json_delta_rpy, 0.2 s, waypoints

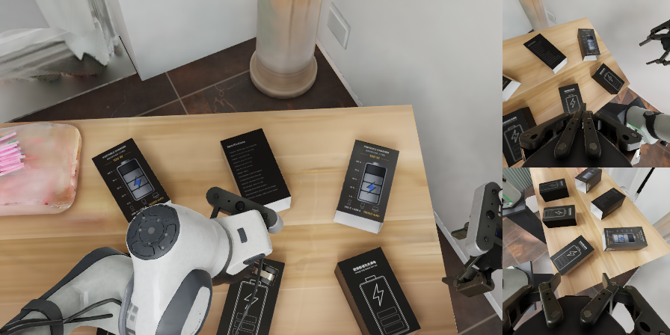R 330 -372 200, 14 43 -89, 94 -33 -2, 88. L 295 -26 264, 16 -38 -91, -50 -83 26, 0. Camera -31 -9 1274, 46 -1 -89, -2 -100 0

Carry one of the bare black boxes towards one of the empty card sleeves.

{"right": {"position": {"x": 4.5, "y": 0.9, "z": -24.8}, "rotation": {"roll": -1.1, "pitch": 0.4, "yaw": 9.0}}, "left": {"position": {"x": 0.8, "y": -46.0, "z": -28.4}, "rotation": {"roll": -1.9, "pitch": 1.7, "yaw": -4.5}}}
